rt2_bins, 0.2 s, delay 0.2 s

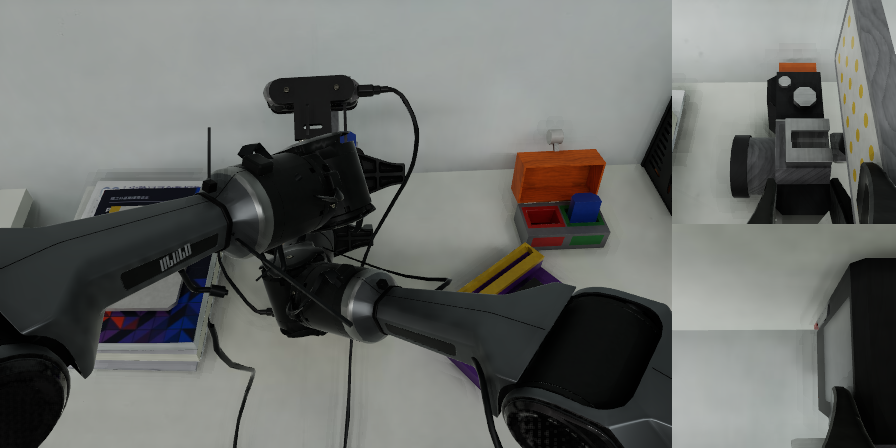R 489 81 62, 86 1 -50, -1 100 1, 38. L 473 50 155, 75 0 -66, 0 -100 0, 14. Camera 6 29 581, 67 3 -74, 0 -100 -4

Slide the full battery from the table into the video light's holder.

0 128 128 128 128 128 128 193 128 128 129 128 128 128 255
